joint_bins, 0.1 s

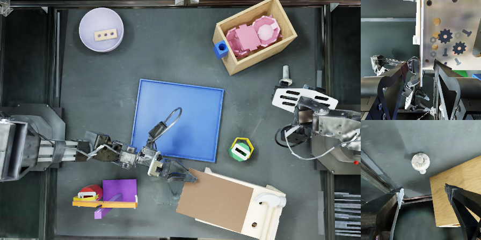R joints -11 -22 56 -35 59 -68, 147 -297 93, 49 -7 -87, 20 98 3, 58. L joints -7 22 46 9 -69 -94, -101 -18 131, -28 -96 0, -1 0 -100, 37. Camera 0 -8 853, 7 3 -100, 1 -100 -3

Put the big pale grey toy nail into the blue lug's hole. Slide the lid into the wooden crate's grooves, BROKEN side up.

129 131 131 125 124 130 247 128 128 128 128 128 128 150
